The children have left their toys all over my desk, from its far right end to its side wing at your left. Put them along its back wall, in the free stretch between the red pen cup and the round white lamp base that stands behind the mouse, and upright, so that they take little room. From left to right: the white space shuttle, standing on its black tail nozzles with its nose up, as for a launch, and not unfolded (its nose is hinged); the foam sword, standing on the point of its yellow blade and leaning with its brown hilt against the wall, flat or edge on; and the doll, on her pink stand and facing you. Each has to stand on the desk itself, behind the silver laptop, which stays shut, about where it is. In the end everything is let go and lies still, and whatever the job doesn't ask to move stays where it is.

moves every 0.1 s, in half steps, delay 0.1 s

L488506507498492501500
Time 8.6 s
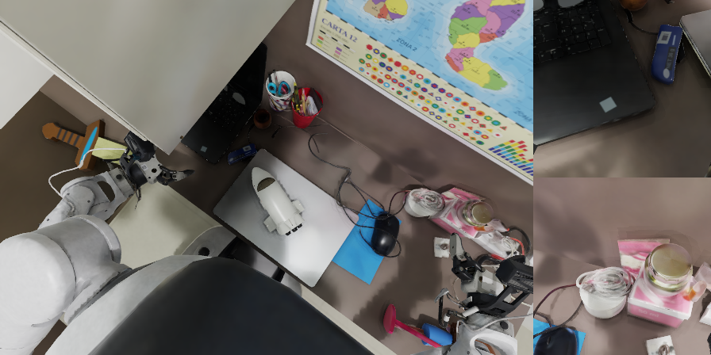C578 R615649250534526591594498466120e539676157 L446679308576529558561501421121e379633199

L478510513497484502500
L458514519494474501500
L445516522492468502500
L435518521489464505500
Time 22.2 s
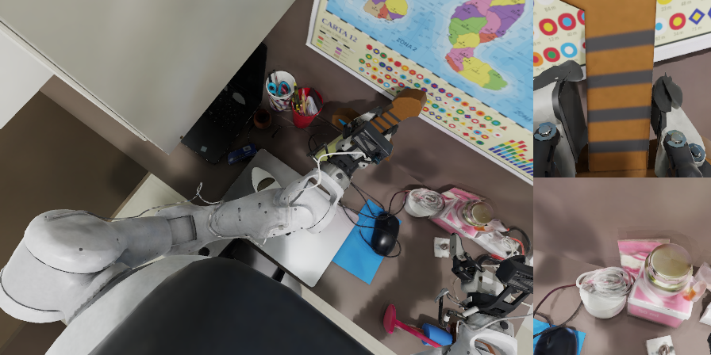C578 R615649250534526591594498466120e539676157 L566638313567488573574518436041e448670254

L518516506493492481490
L511514507496498493490
L509512511
L508508509e504496521
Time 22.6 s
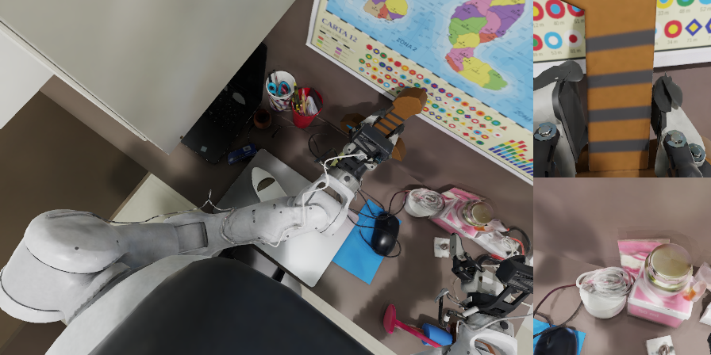C578 R615649250534526591594498466120e539676157 L569641314562484577578506438041e454669251

L507506508e504496521
L507504508
L507506508
L507506508
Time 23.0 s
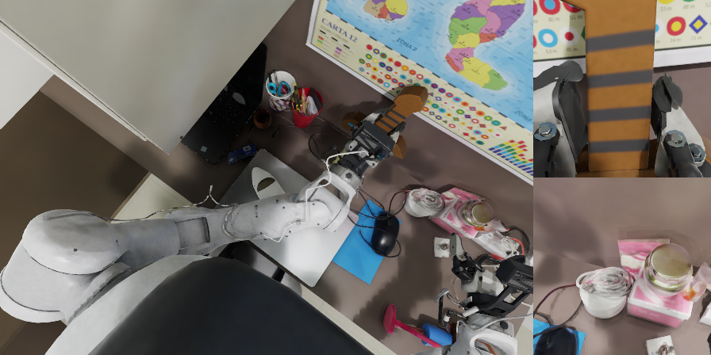C578 R615649250534526591594498466120e539676157 L571643316562484577578506438041e454668253

L505502504
hold
hold
hold
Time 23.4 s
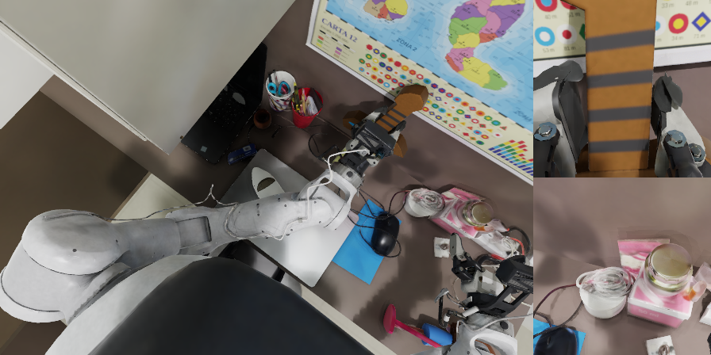C578 R615649250534526591594498466120e539676157 L571643317562484577578506438041e455668253

L500504500
L499510498498500501490
L499512498497500502490
L499512498496500500490
L499512498496500500490
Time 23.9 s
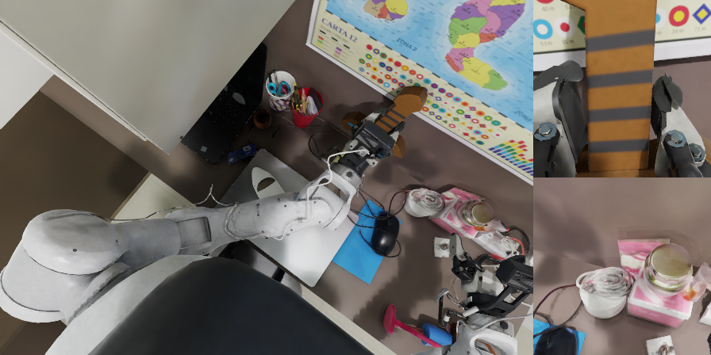C578 R615649250534526591594498466120e539676157 L571644317562485577578506438041e455668253

L499510498
L499512498
L498516501
L498518501e496500509
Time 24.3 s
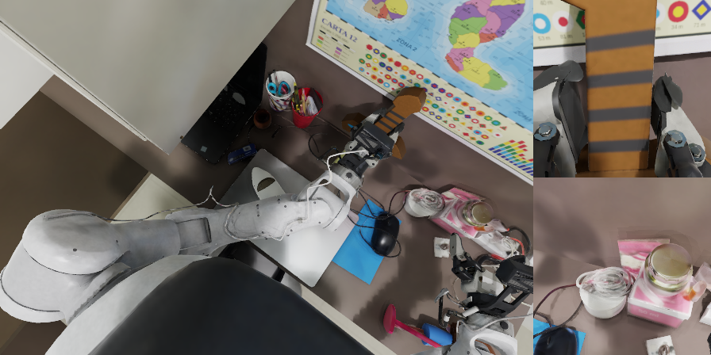C578 R615649250534526591594498466120e539676157 L571645317562485577578505438041e455668253

L500500500500500500490
L500500500
hold
hold
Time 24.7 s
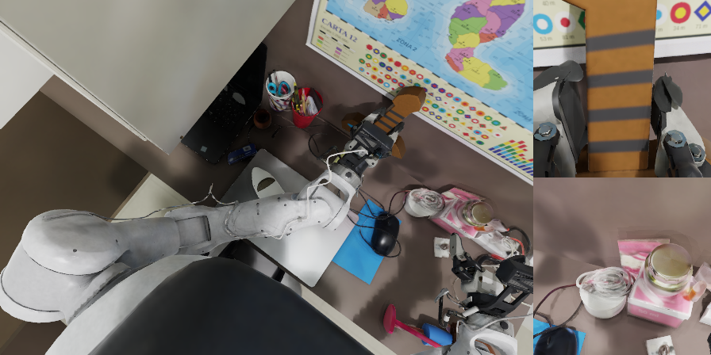C578 R615649250534526591594498466120e539676157 L571645317562485577578505438041e454668254

hold
L499502498500500500522
L499502498499500498522
L499502498499500498519
hold
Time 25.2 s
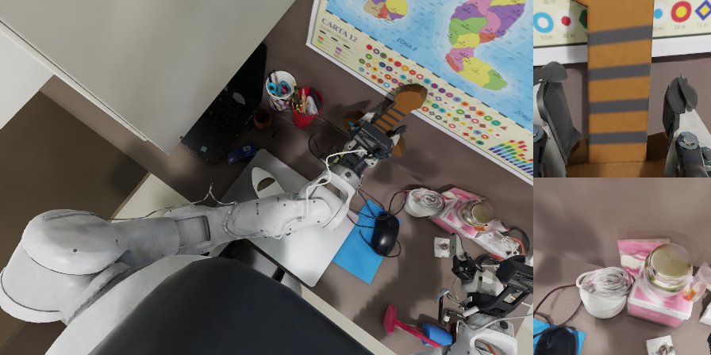C578 R615649250534526591594498466120e539676157 L571645317562485577578504438060e454668254

hold
hold
R488504507495496503500 L491502489
R476510515489490505500 L482504478
R459512525486484504500 L466506467
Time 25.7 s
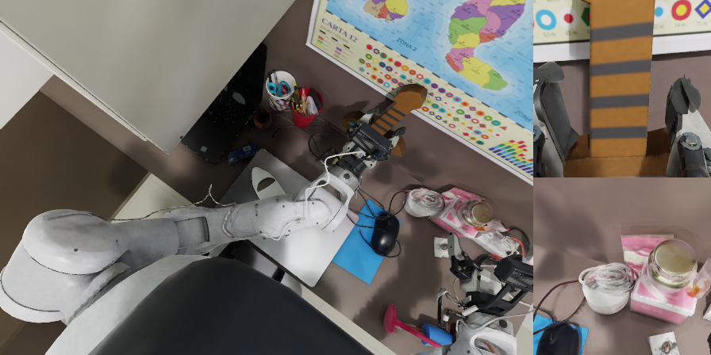C578 R613651251530530590595499469120e541676157 L569645315562485577578504438062e451669253

R447518528483482506500 L454504463498504501500
R438520528481480504500 L441510480497510502500
R437518527482480501500 L432512497497514502500e417520490
R436518525483482503500e541480475 L427516507497514502500e412514490
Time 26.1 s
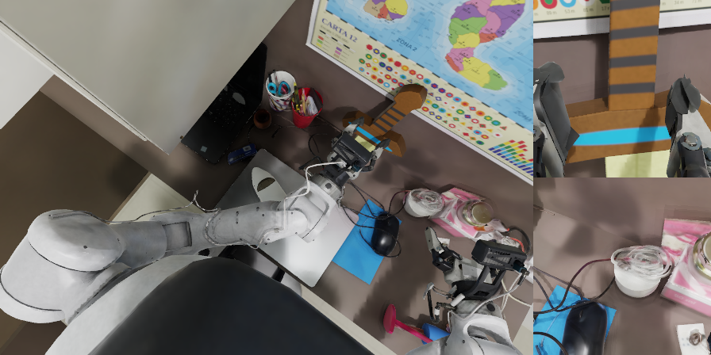C578 R601656256517543588598499482120e546674155 L558647310567487573574504433062e439672251

R436518525483482503500e549474468 L427518514496512500500
R432526523479480501500 L427516519497514502500
R432526523479480501500 L430514519498514504500
R432520523483480499500e552472489 L429512522498514504500
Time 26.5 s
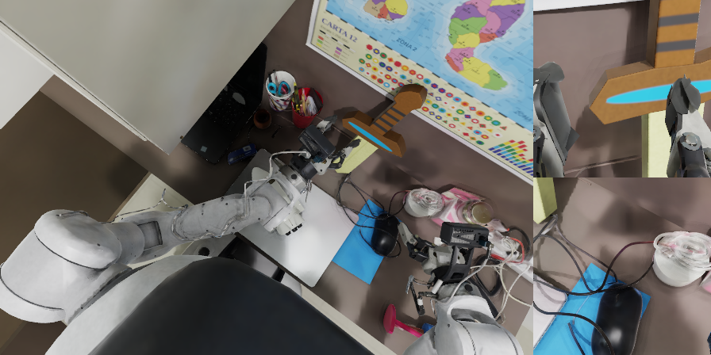C578 R589660260506554584600500493120e553671152 L546650312574490566567502426062e423673252

R432518523483482499500e561464484 L429514522497514502500
R434522519480482498500 L427514523499514503500
R433522520482480497494 L429516522498514504505
R432520523485482498494e551472518 L430516524498512504505e427474500
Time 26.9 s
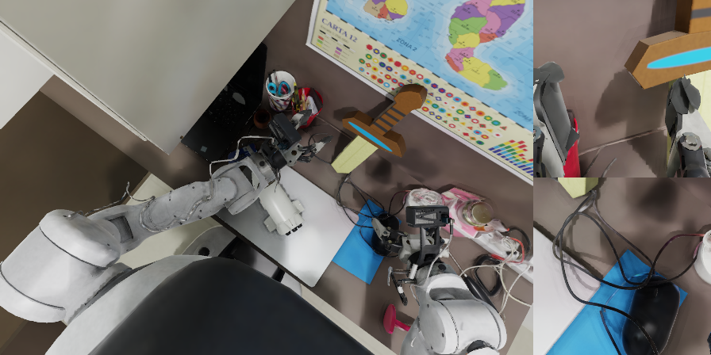C578 R574665265495566575600499507119e564665153 L530654316582494556556501417064e404669254

R434520522483482499500e556466520 L431516525499512505500e431470498
R436522518481482495500 L431518525499512505506
R434522519482482494500 L428516525498512504506
R433520520484482496500e532480549 L430516524498512504500
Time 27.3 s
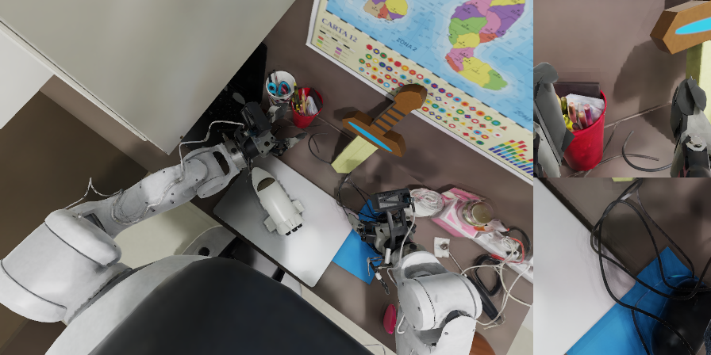C578 R562670268489574566598499518115e571661159 L519657320587496549549500413070e392663255

R435520521484484496493e537474553 L430516524499512505505
R439520518482484494493 L430520524499512505505
R434520519482484494500 L430520524499510505500
R433518520484484493500e539456565 L429520522499508505505
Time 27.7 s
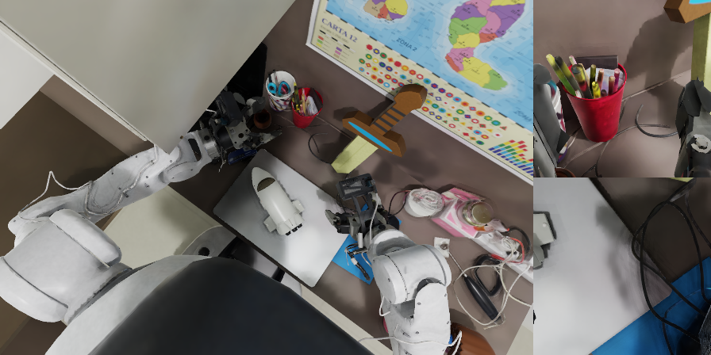C578 R548674271484582554596500529109e575658171 L505660324592499540540500408077e380654256

R436520518483482492500e543444570 L428518520499508505505
R440520517483484492500 L428520520499508505500
R438518517483486492494 L429520518499504505500e469468484
R432518515482484490494e513440588 L427518514e474470476
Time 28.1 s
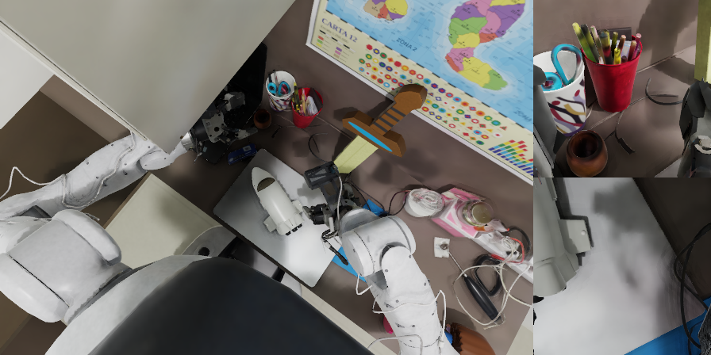C578 R534679274482589541592500539107e581649185 L491663327594502534534500406081e372645256

R438518517482484490500e507436592 L427516511500500504500
R439516518483486487500 L441516510
R439516516483488487500 L456510508498502504500
R443514511484488489500 L468508505
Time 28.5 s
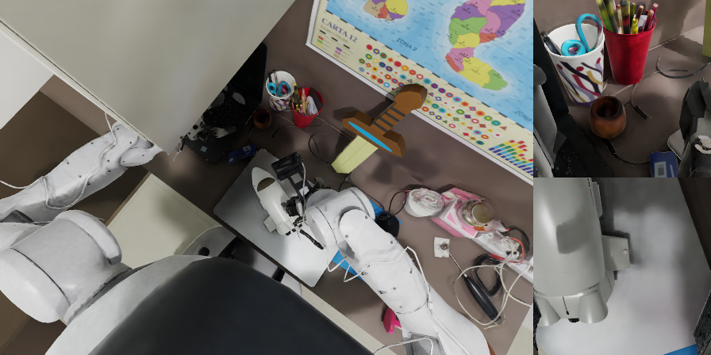C578 R520683277484595527588500548103e581639203 L478666329594504533533500406081e367640252

R466510509490492492500e485454556 L478504506
R471506506490494492500 L489502502
R474506504489496490500 L497500502
R472506503490496495500
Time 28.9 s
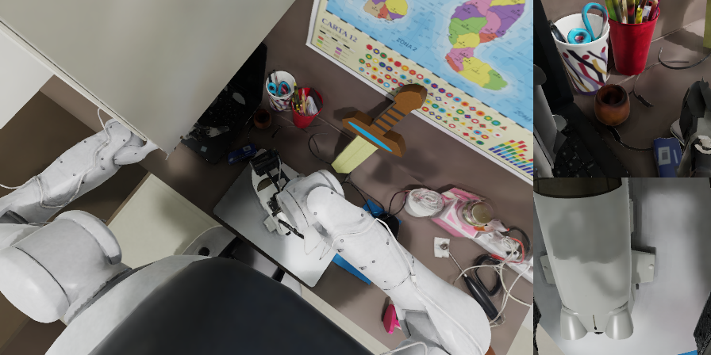C578 R511685278489598517584500554103e576631215 L474667330594505532532499405081e366638252

R480504503492498495500
R485502502494498494500e489460528
R487502501495498496500e491456524
R494502506497500495500
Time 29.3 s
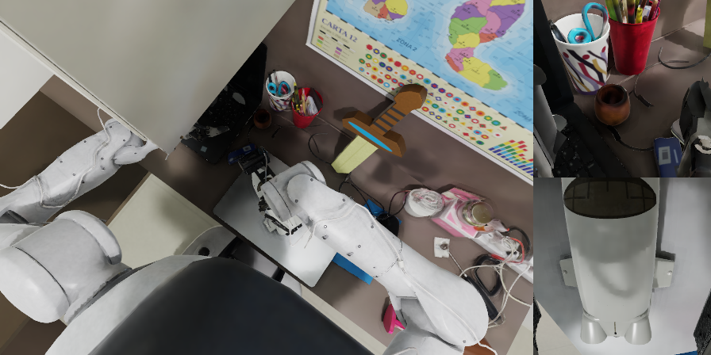C578 R507686278491599512584501555103e572626221 L474667330594505532532499405081e366638252

R493502504497500495500
R491502501495498496500
R490502499e491458520
R494502501e496450516
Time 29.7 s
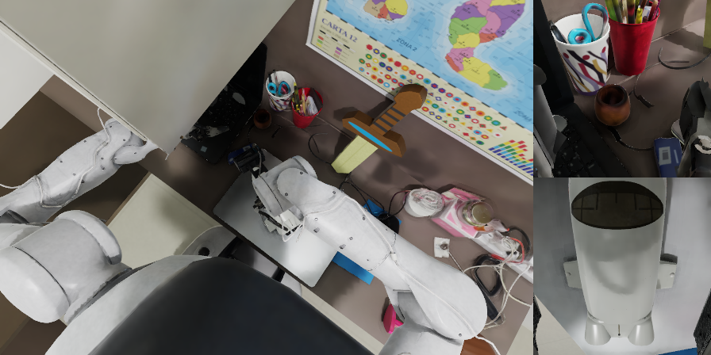C578 R505686278493599509583501555103e570623224 L474667330595505532532499405081e366638252

R508498505
R504500502
hold
hold
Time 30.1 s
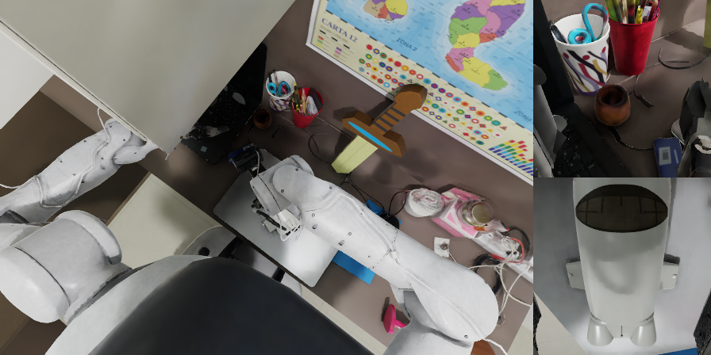C578 R505686279494599509583500556103e569618226 L474667330595505532532500405081e366638252

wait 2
R504526495492502495500
R508550490486502492500
R505540490489500493500
R503536493493500497500e488480512
R502538496496500498500e488476512
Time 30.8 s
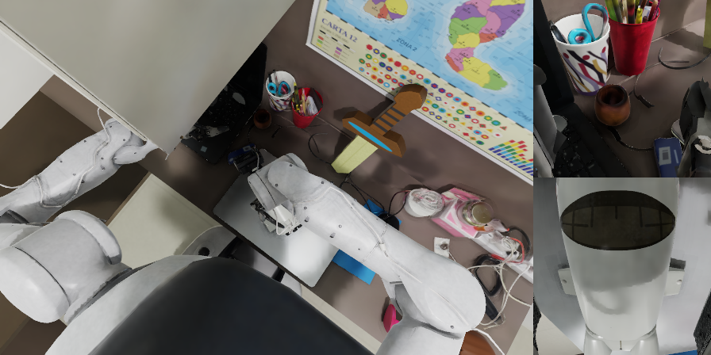C578 R505694277496600502584502555103e567618228 L474667330595505532532500405081e366638252

R512536497496500493500
R505526497
R501522497
R499520498e491482508
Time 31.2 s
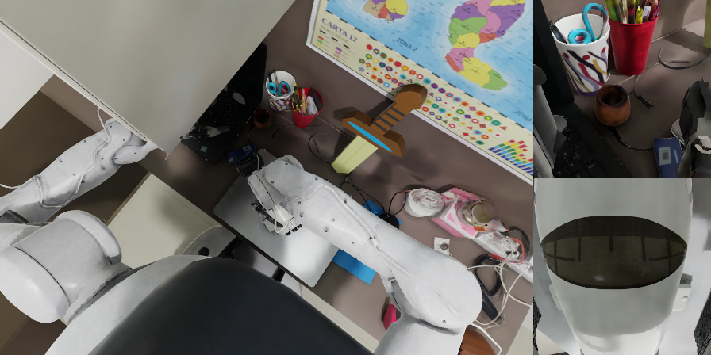C578 R506699277500600500584500555103e565616230 L474667330595505532532500405081e366638252

R499520498e490476511
R507514503
R504514500
R499514498
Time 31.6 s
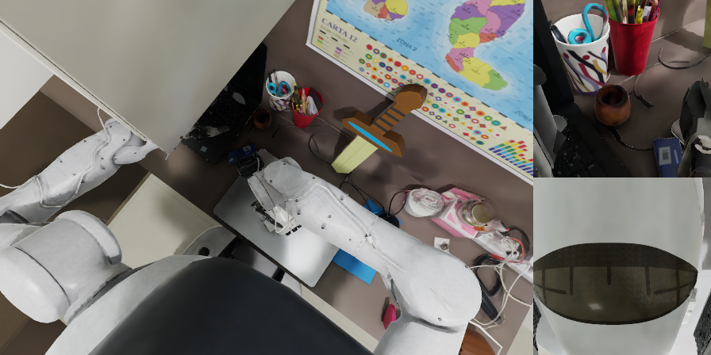C578 R506703277500600500584500555103e564614231 L474667330595505532532500405081e366638252

R499516498
R499510498e491492505
R499504498e494490506
hold
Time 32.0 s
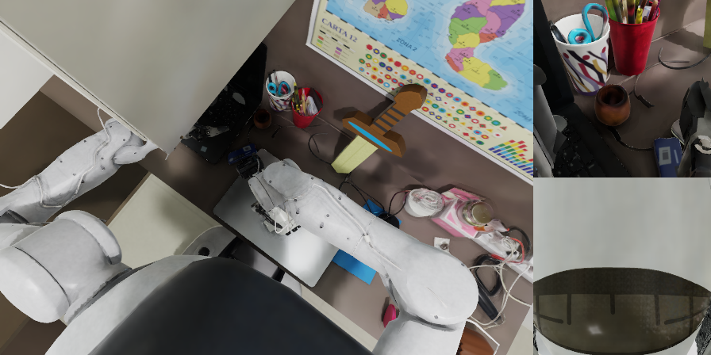C578 R506705277499600500584501554103e563614231 L474667330595505532532500405081e366638252

hold
hold
R500500500500500500460
R500500500500500500460
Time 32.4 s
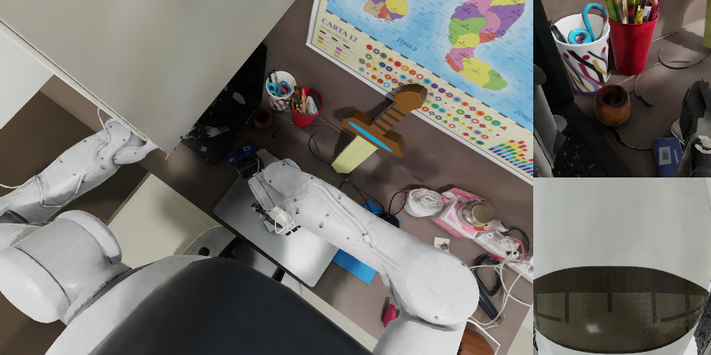C578 R506705277499600500584500555096e563613231 L474667330595505532532500405081e366638252

R500486500500500500460
R500472500500500500460
R496450498499508498460
R494436494498514497460e499452503
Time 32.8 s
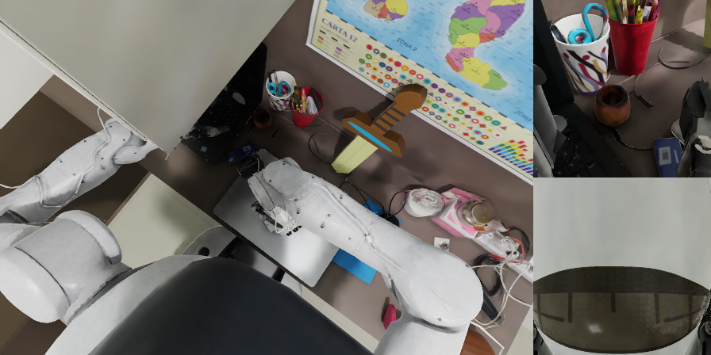C578 R507702276500600499585500553081e563611231 L474667330595505532532500405081e366638252

R491442494500524496490e493452504
R491454494500534493490
R490466499502536496490
R489470509507536500490
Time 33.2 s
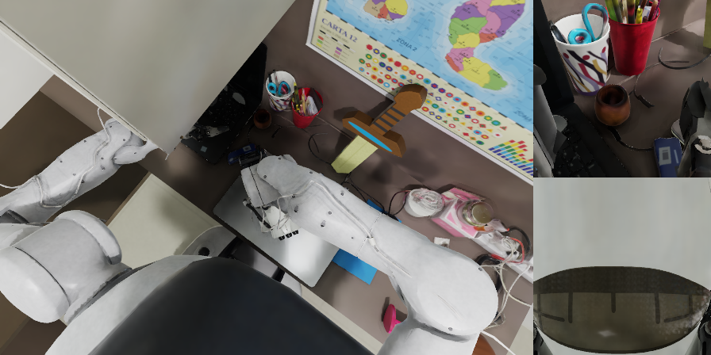C578 R505691275504600498595496531081e563604232 L474667330595505532532500405081e366638252

R494474529515532505490
R496476544521528508490e514492492
R501478556528524511490e521500488
R508478563534518510490
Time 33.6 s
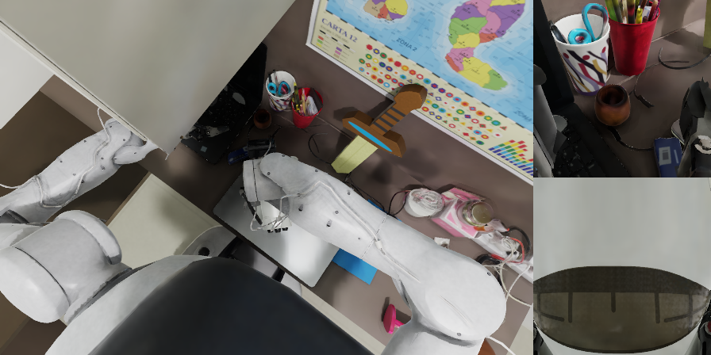C578 R505687282501599510599498511081e565604231 L474667330595505532532500405081e366638252

R508482568534514510490
R506486564534510510490
R509486565537508510490
R510488562537508510490
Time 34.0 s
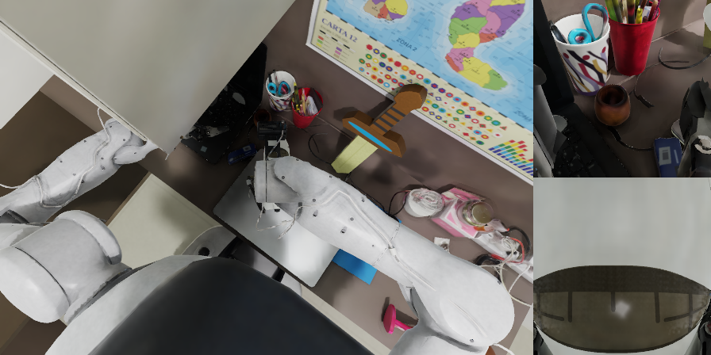C578 R508683299497592539600502501081e570610227 L474667330595505532532500405081e366638252

R513490560536508509490
R514490557537508508490
R516490553536508506490
R517492551536510506490
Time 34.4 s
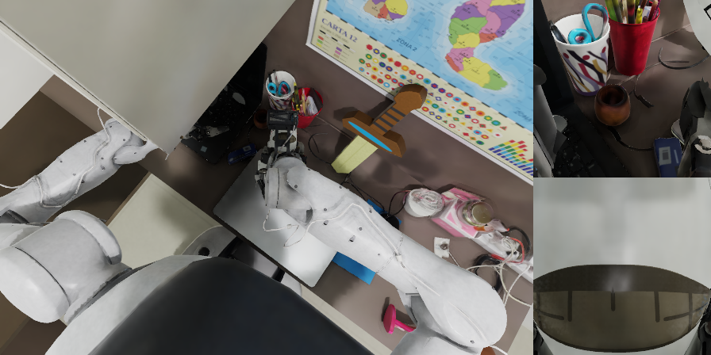C578 R511681311496579561600506497081e573619223 L474667330595505532532500405081e366638252

R519492547535512504490
R520494541535512504490
R525494534536512502490
R531498528535516500490
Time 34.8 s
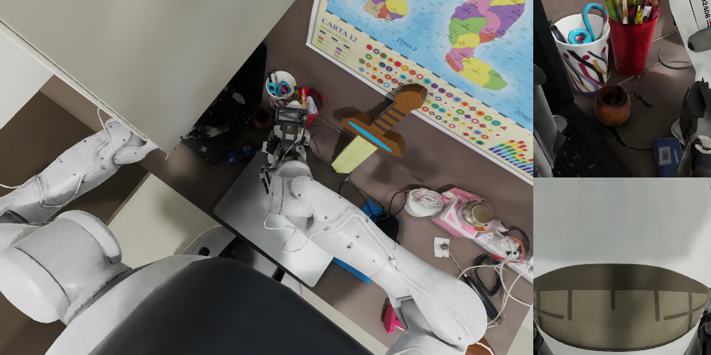C578 R515679321501559581599510492081e573630218 L474667330595505532532500405081e366638252

R532500518533518496490
R533500513532520495490
R537502503530522491490
R541510491526526493490e430630428
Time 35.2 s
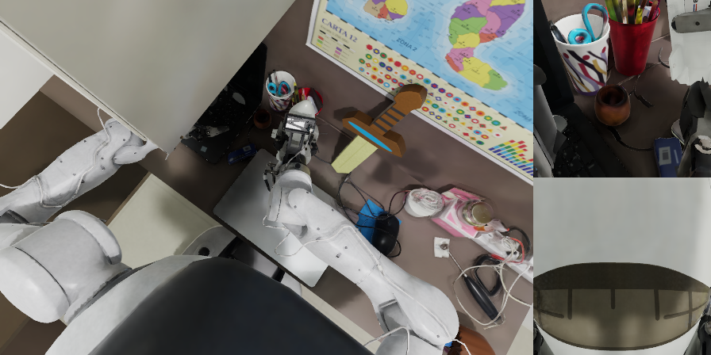C578 R522676326513536592598507483081e569645212 L474667330595505532532500405081e366638252

R548514483525528492490e426610428
R548524475522528489490
R547522481519526489490
R541522487513520490490
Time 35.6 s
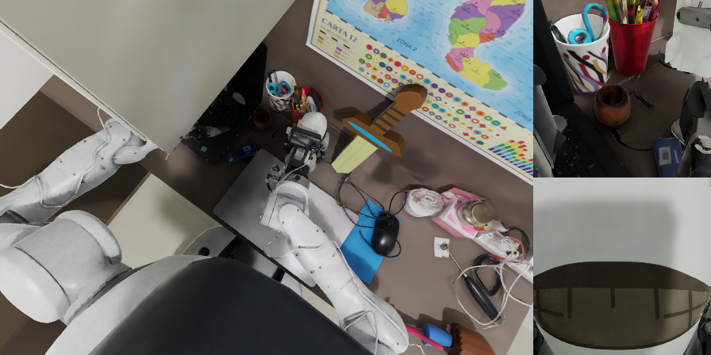C578 R532678323533515593594503466080e557665199 L474667330595505532532500405081e366638252

R538516489509516492490
R525508494508512493490e460524480
R515508505503506498490e458522485
R511514510
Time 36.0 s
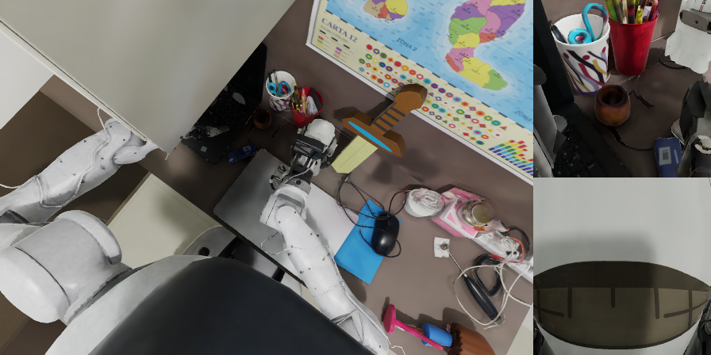C578 R538681322542507590591499458080e549670195 L474667330595505532532500405081e366638252

R515510510
R511504510
R509504511502502499490e464512494
R509502511e455514492
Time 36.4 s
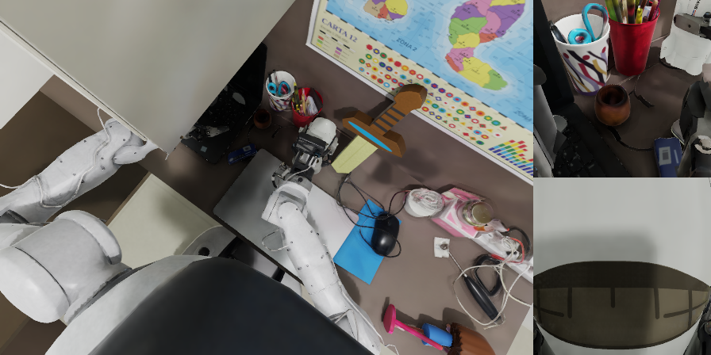C578 R540682325542506590591498458080e544672195 L474667330595505532532500405081e366638252

R513512506
R509508504
R505498501
R501496502e485504498
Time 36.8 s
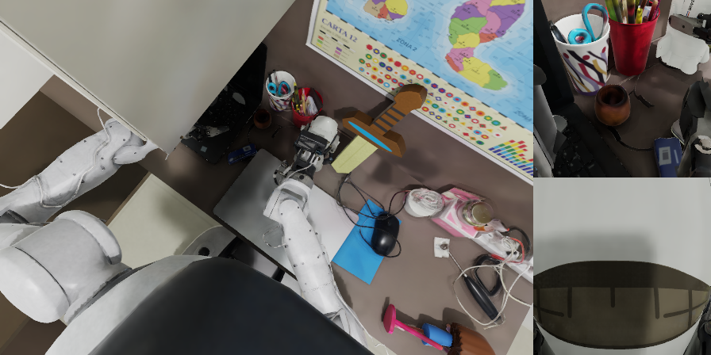C578 R541684326543507590590499457080e540673194 L474667330595505532532500405081e366638252

R503496501e485504498
hold
hold
R500496500
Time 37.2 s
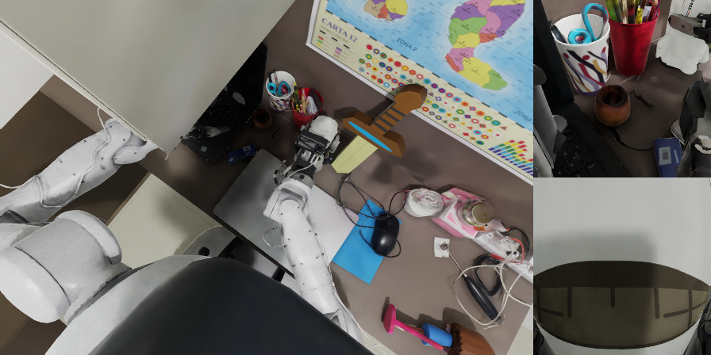C578 R541684326544508590590499456080e539674194 L474667330595505532532500405081e366638252

R500494500
R500496500
hold
hold
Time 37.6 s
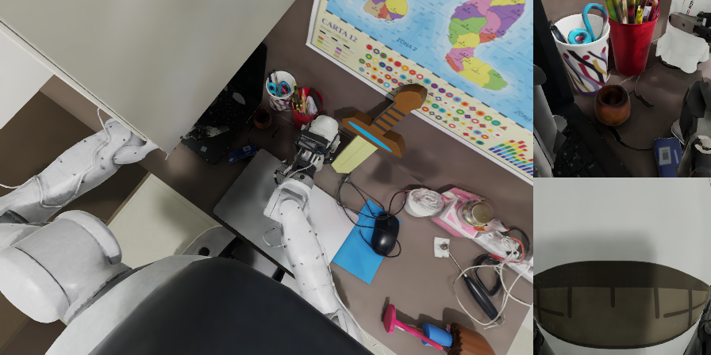C578 R541684326544507590590499456080e539674194 L474667330595505532532500405081e366638252

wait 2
R500506500
R500512500
R500512500
R502514499e476506491
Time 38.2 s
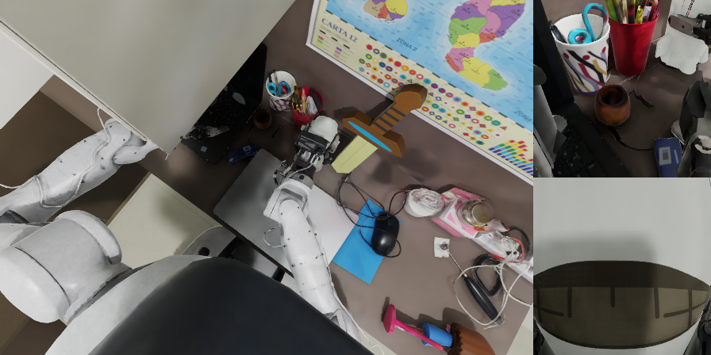C578 R541685326544507590590499456080e537674193 L474667330595505532532500405081e366638252

R500514500e470508490
R502524496
R502520499
R502518499
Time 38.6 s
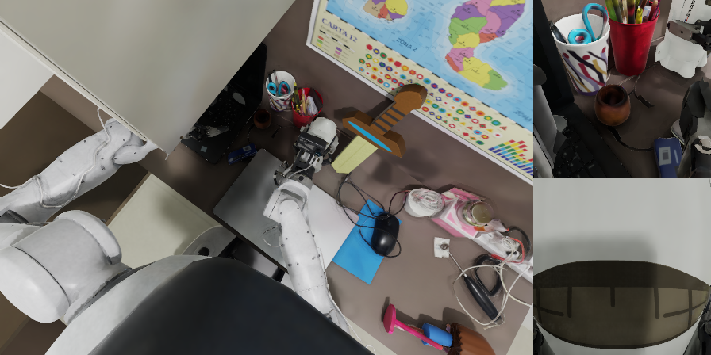C578 R541687326543506590590499456080e534675192 L474667330595505532532500405081e366638252

R502522499
R501528497e477504493
R500500500500500500490
R500500500500500500490
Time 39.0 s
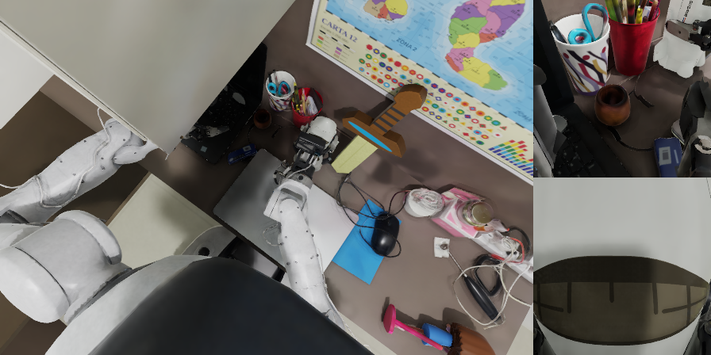C578 R541686326543504590590499457080e532675193 L474667330595505532532500405081e366638252

hold
hold
hold
R500502500500500500516
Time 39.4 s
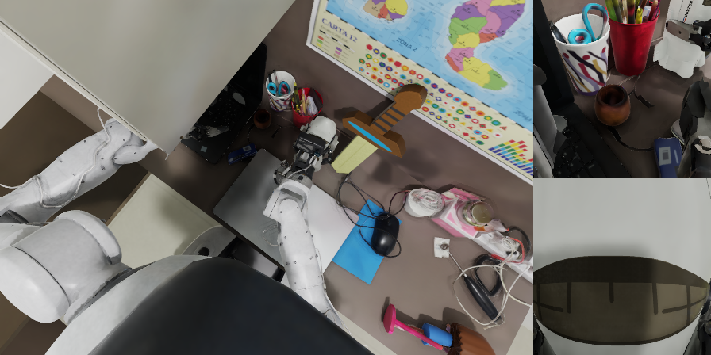C578 R541686326543504590590499457080e531675192 L474667330595505532532500405081e366638252

R500502500500500500516
R500502500500500500513
hold
hold
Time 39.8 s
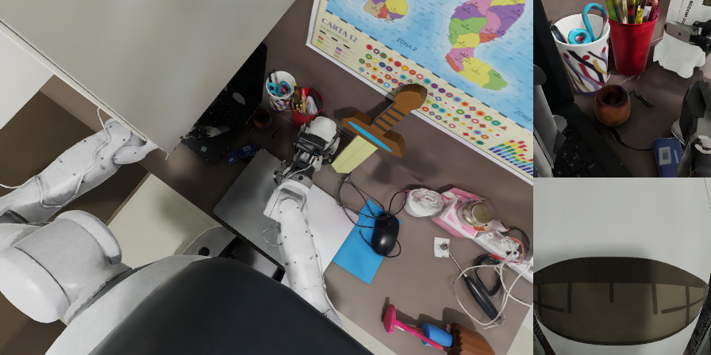C578 R541686326543503590590499457094e531675192 L474667330595505532532500405081e366638252

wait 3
R494502487
R489502474
R477504455
R469504442
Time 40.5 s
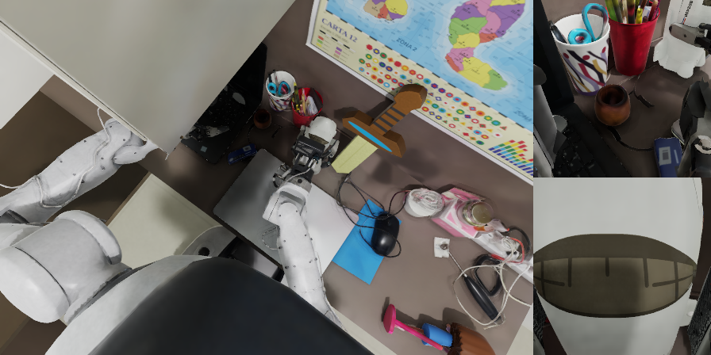C578 R539686322544503590590499456094e531676187 L474667330595505532532500405081e366638252

R468500435490492503500e490514429
R471496433482486509500e503510423
R493488446478486513500
R500484462473482514500
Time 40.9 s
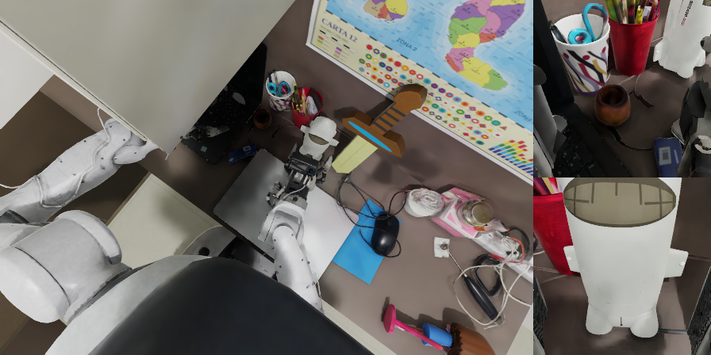C578 R534687311537514592593499463094e532678177 L474667330595505532532500405081e366638252

R507474473472480512500
R513470476473480509500
R516470476472482508500
R516472476472482508500
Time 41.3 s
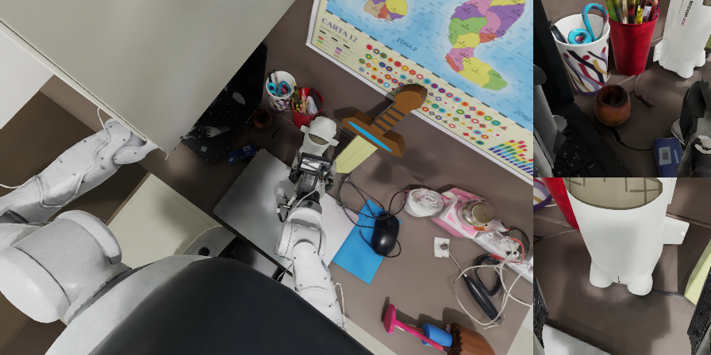C578 R534685305520538590597501477094e543676174 L474667330595505532532500405081e366638252

R517472478472482508500
R520474479470482504500
R523472479469484503500
R523470479469486503500e537476545
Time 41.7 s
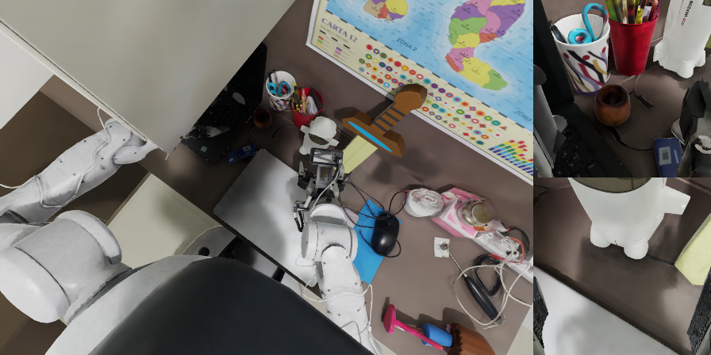C578 R536682299505560580600503491094e552673179 L474667330595505532532500405081e366638252

R524472478469486503500
R524474478468486501500
R528476476467488499500
R527476474467488499500e642372540
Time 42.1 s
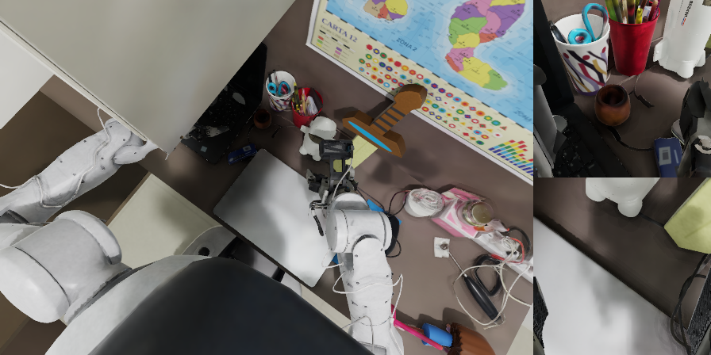C578 R539677292493580559600507503094e565662189 L474667330595505532532500405081e366638252

R542478470464490491500
R550478467465492489500
R546478465464496491500
R547480462462500491500e552354524
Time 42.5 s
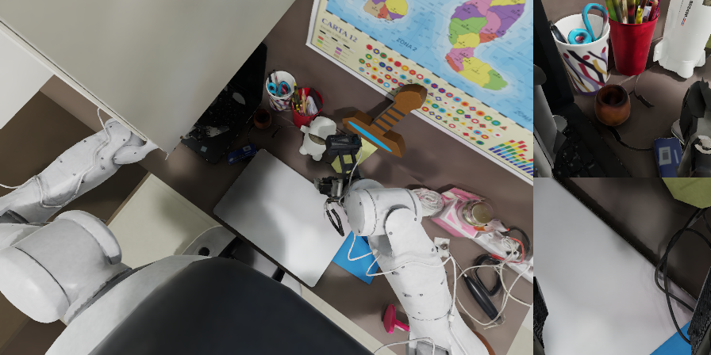C578 R544674285490592538599507508094e584639196 L474667330595505532532500405081e366638252

R553482456462504491500e536358518
R558482453463510490500
R559486450469518491500
R555490448471522492500
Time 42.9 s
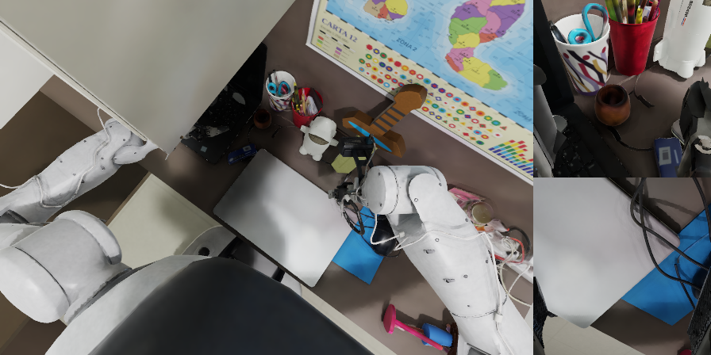C578 R552671275495599511600505503094e591613199 L474667330595505532532500405081e366638252

R555494443474528492500e505420485
R556496445477532493500
R554498446482534494500
R548500445485536498500
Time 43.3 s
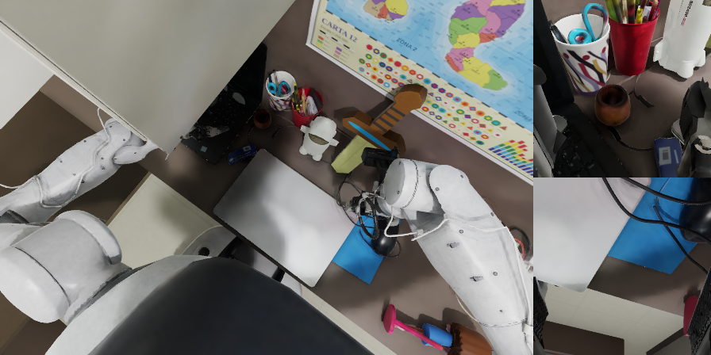C578 R562670264498600494598500481094e592599196 L474667330595505532532500405081e366638252

R545502442487536498500
R543504444489538497500
R538506444492538498500
R538508447495538499500
